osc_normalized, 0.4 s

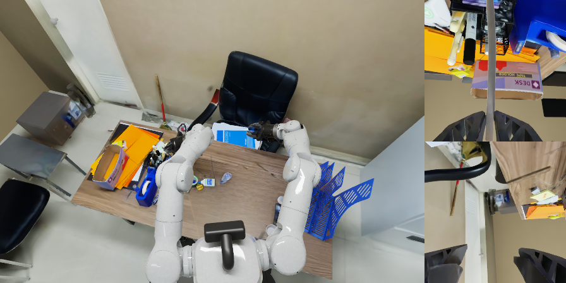R 649 -210 233, 48 74 -48, -81 58 9, 47. L 559 252 240, 13 80 -59, -99 17 1, 6. Camera -91 33 1284, 54 -3 -84, -8 -100 -2

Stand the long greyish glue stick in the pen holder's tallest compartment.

[0.000, 0.000, 0.000, 0.000, 0.000, 0.000, -0.22, -0.004, 0.311, 0.133, 0.223, -0.072, -0.122, 1.00]
